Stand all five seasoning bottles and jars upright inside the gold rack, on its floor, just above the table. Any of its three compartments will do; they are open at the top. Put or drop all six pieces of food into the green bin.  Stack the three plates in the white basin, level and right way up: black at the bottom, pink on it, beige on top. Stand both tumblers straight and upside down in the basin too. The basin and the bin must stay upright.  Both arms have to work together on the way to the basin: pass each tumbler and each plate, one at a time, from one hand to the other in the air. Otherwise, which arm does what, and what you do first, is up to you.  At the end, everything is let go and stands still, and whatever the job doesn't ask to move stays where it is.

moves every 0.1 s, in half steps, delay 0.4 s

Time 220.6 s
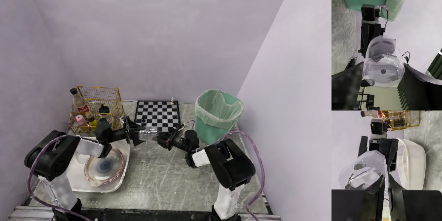C546 R491658359414502551496599489005 L486651364595500531494402520072

L498498506
L500498506
L500496506
L498496506
L498496506
L498496506
L498496506
L498496506
L498496506
L498496506
L498496506
L500496506
L501496504
L501496504
L499494504
L499494504
R498500499503500499526 L499494504
R498498499500500500526 L499494504
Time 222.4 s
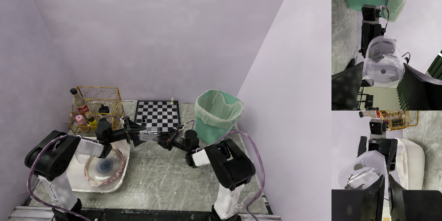C546 R491659359414503551497599488005 L486651364595501531495402521072

R498498499500500500523 L499494504
R500488500 L499498496
R500486500 L502498494
R500486500 L502498494
R500486500 L502498494
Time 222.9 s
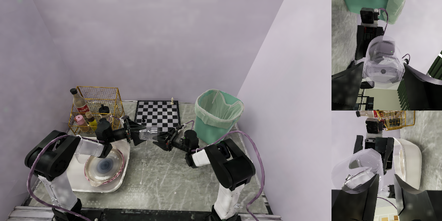C546 R491661359414505550499599488030 L486651366594501533494402520072

R528492492499500504500 L477498493501504498490
R557498485497498501500 L455498489501506498490
R556500485 L458500486501506498490
R568496486496498501500 L448480479511504512490
R570494485495498503500 L450462460519506525490
R558466492499498504500 L447450438525508540490
R543438504505498504500 L442446426529510545490
R518442508507498504500 L438472427521510551490
